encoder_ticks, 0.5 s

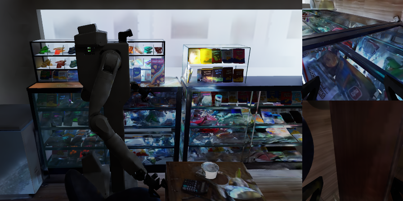R joints 21 -35 5 56 49 8 -8, 316 -600 -473, 72 -14 -68, 67 -14 73, 90. L joints -39 -3 6 -136 -89 -7 48, 352 248 -100, 75 1 -66, -66 1 -75, 89. Camera 62 -1807 640, 13 93 -34, 99 -14 0
2293,1648,2100,2686,2602,2144,1959,90,1605,2010,2118,499,1040,1973,2592,89

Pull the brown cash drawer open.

2389,1598,2082,2826,2540,2091,2207,89,1603,2011,2122,498,1043,1972,2591,89
